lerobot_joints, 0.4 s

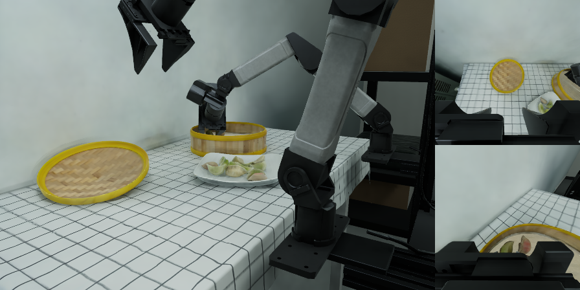R joints 26 140 109 -32 56 63, 538 -178 42, 60 -63 -50, -76 -65 -9, 42. L joints 0 74 84 -51 1 0, 333 303 289, 75 -2 -66, -1 -100 2, 72. Camera -154 813 303, 54 -81 -24, -83 -55 -1
{"right_j1.pos": 25.7, "right_j2.pos": 139.6, "right_j3.pos": 109.4, "right_j4.pos": -31.9, "right_j5.pos": 55.6, "right_j6.pos": 63.0, "right_grip.pos": 57, "left_j1.pos": -0.1, "left_j2.pos": 74.3, "left_j3.pos": 84.0, "left_j4.pos": -51.3, "left_j5.pos": 1.1, "left_j6.pos": -0.2, "left_grip.pos": 98}

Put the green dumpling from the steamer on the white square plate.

{"right_j1.pos": 25.6, "right_j2.pos": 139.6, "right_j3.pos": 109.4, "right_j4.pos": -31.7, "right_j5.pos": 55.3, "right_j6.pos": 63.0, "right_grip.pos": 55, "left_j1.pos": -0.1, "left_j2.pos": 74.3, "left_j3.pos": 84.0, "left_j4.pos": -51.3, "left_j5.pos": 1.1, "left_j6.pos": -0.2, "left_grip.pos": 99}
